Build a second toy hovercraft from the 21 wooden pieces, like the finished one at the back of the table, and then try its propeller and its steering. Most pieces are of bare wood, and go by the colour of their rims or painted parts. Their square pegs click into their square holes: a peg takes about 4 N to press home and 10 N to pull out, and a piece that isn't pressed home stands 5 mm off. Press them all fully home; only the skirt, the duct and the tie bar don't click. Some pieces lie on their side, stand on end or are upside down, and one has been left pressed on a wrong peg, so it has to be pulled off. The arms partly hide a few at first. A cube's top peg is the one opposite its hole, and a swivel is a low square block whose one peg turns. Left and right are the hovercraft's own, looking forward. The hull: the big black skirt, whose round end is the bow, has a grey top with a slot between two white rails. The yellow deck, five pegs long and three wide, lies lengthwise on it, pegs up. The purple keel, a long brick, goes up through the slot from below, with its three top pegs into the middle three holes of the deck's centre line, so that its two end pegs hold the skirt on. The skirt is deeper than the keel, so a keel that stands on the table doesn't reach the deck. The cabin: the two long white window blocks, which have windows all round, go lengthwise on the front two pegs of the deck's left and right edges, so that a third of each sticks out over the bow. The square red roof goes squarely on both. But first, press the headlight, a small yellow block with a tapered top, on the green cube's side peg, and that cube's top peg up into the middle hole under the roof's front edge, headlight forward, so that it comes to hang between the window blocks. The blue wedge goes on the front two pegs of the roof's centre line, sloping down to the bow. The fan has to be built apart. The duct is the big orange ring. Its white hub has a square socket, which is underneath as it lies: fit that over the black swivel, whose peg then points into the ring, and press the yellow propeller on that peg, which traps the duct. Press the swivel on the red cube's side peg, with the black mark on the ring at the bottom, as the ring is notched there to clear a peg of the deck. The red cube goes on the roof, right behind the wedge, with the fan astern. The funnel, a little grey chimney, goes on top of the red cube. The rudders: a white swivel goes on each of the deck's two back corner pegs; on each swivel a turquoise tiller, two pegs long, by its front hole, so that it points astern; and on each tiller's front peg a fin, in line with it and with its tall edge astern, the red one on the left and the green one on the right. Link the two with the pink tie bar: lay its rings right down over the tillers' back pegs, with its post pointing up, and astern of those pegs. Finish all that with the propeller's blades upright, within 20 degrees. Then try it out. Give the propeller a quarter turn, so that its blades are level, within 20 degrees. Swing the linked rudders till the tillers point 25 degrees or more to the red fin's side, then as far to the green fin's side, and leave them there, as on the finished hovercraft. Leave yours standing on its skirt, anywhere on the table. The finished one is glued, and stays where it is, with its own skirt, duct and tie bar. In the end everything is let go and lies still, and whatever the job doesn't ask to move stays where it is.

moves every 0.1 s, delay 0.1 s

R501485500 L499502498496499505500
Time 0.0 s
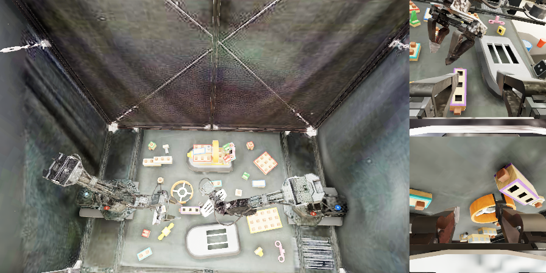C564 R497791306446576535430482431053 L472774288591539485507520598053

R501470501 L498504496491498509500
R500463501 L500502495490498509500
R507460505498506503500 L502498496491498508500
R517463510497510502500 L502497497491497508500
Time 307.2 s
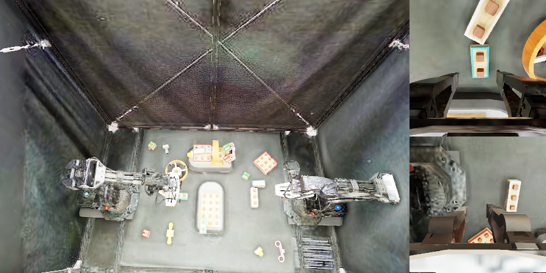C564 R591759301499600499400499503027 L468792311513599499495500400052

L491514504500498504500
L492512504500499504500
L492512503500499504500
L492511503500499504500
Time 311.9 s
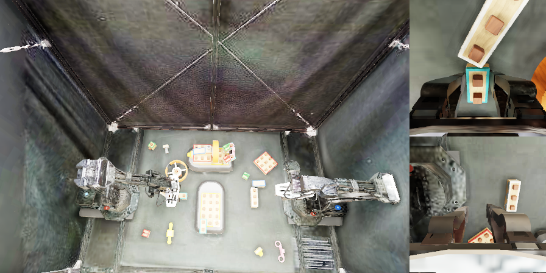C564 R591759301499600499400499503027 L465800312508600499498500400031

L514434496500507499490
L524445491501514499490
L531458487501520499490
L536472484500523498490
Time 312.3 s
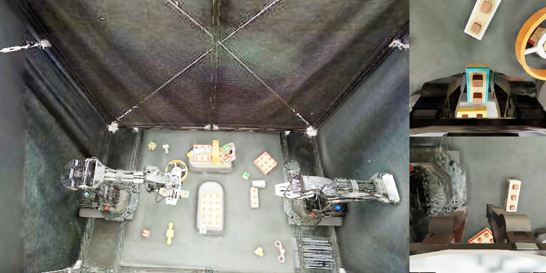C564 R591759301499600499400499503027 L471782310508600499484500401031

L537482482500524499490
L537487481500523499490
L537489480500524499490
L536490479500524499490
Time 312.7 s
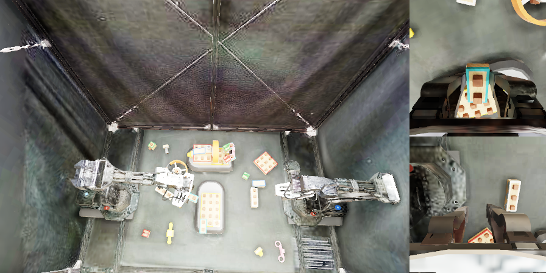C564 R591759301499600499400499503027 L483777305507600497457500410031

L535490478500524499490
L533491477500523499490
L532492476500523499490
L531493476500524498490
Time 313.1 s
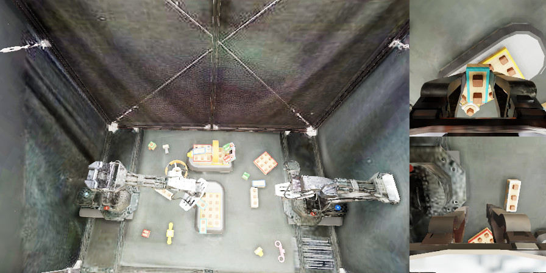C564 R591759301499600499400499503027 L494776298505600495434500425031

L531492476499524498490
L529493475499523498490
L528493474499523498490
L526494473499524497490
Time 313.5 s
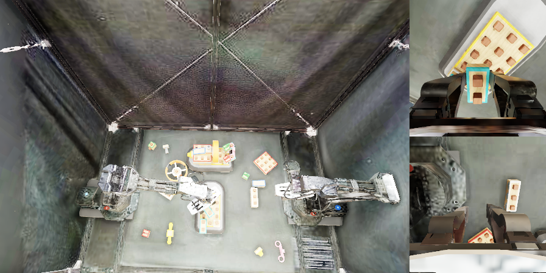C564 R591759301499600499400499503027 L503776290504600493415499447031

L525494473499524497490
L523495474499522497490
L520495476500520497490
L515494481500516497490
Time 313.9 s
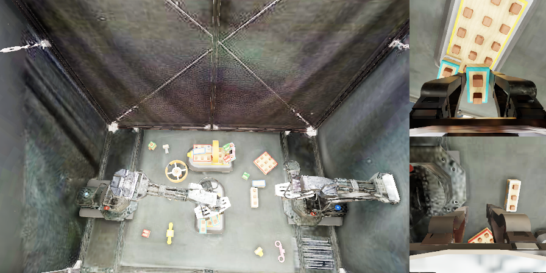C564 R591759301499600499400499503027 L510777282503600491404500471031

L511498487500511498490
L508501491499507498490
L507502494499505497490
L506501494499504497490
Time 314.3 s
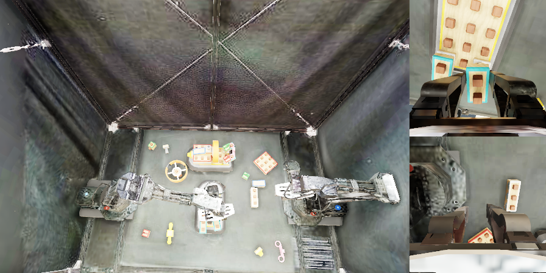C564 R591759301499600499400499503027 L512779279501600491402500481031

L506501494500504497490
L504502494500504498490
L504500494500504498490
L503497495500503498490
